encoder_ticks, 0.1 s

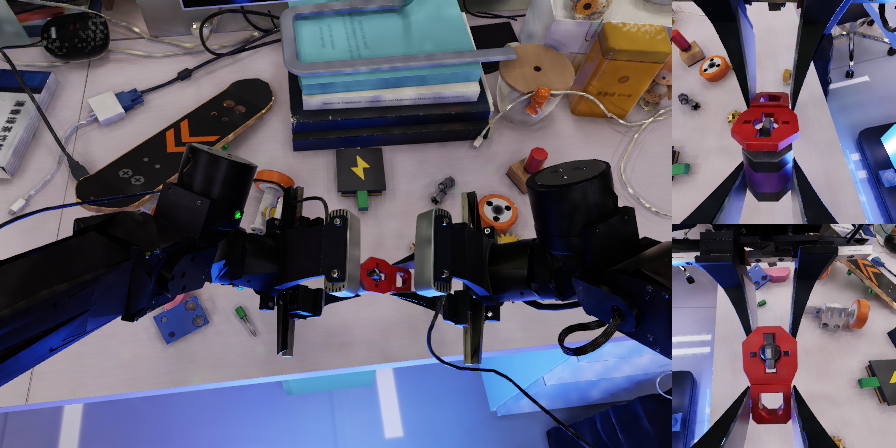R joints 19 82 40 -2 -43 -47, 286 -77 102, 25 81 -53, 97 -18 19, 27. L joints -32 102 63 -13 42 58, 296 -20 93, -1 -81 -58, -97 15 -20, 29. Camera 77 17 605, 49 -5 -87, -11 -99 0
2264,2980,2499,2030,1557,1515,27,1689,3214,2768,1898,2528,2712,29

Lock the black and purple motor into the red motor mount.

2266,2987,2502,2027,1563,1522,0,1689,3214,2768,1897,2528,2712,0
